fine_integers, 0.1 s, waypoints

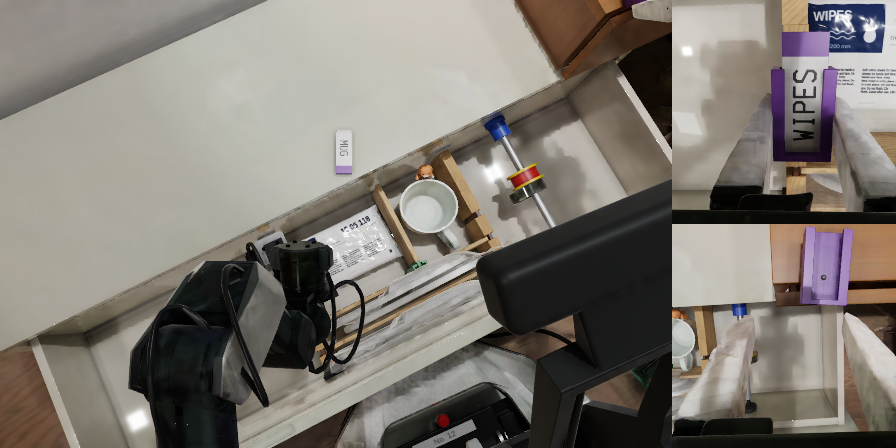R 433 -364 226, 49 0 -87, 2 -100 2, 56. L 332 160 -82, 33 2 -94, 3 -100 -1, 34. Camera 251 119 762, 17 -7 -98, -40 -92 0
43330,-36399,22627,30270,429,7955,5569,33218,16018,-8228,-30837,-476,-5271,3385

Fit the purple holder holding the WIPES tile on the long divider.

43923,-37301,22870,30240,-265,7975,5564,33468,15986,-8138,-30812,-561,-5476,0
